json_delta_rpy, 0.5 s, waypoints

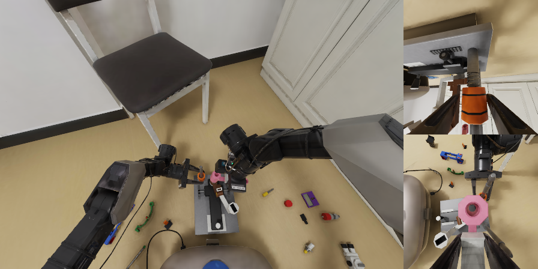R 366 -50 292, -3 21 -98, 100 -8 -5, 30. L 406 43 164, -10 -92 -38, 99 -11 0, 43. Camera 230 40 823, 51 0 -86, -1 -100 0

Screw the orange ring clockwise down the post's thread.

{"right": {"position": {"x": -0.2, "y": -0.6, "z": -0.9}, "rotation": {"roll": 0.0, "pitch": 0.1, "yaw": -0.2}, "grip": 0.14}, "left": {"position": {"x": 0.6, "y": -0.4, "z": -1.1}, "rotation": {"roll": 0.0, "pitch": -0.3, "yaw": 17.8}}}
